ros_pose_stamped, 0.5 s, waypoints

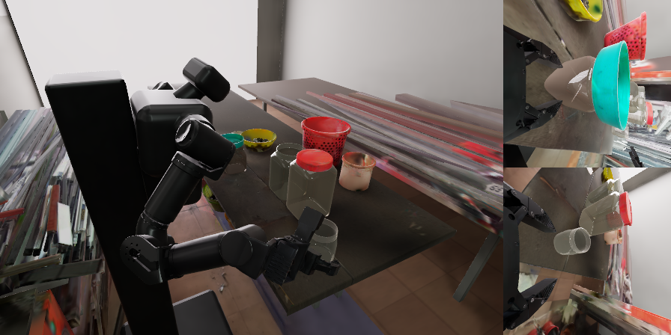R 265 -436 139, 75 31 -58, 38 -92 -1, 103. L 285 390 27, 56 -66 -50, -76 -64 0, 81. Camera -174 -873 762, 38 78 -50, 90 -43 1
right_pose: {position: {x: 0.2646, y: -0.4360, z: 0.1390}, orientation: {x: -0.874, y: -0.170, z: -0.446, w: 0.093}}
right_gripper: {position: 0.1030}
left_pose: {position: {x: 0.2852, y: 0.3898, z: 0.0270}, orientation: {x: 0.785, y: -0.365, z: 0.455, w: 0.210}}
left_gripper: {position: 0.0808}

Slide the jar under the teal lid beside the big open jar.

left_pose: {position: {x: 0.2999, y: 0.3679, z: 0.0253}, orientation: {x: 0.790, y: -0.352, z: 0.458, w: 0.204}}
left_gripper: {position: 0.0799}
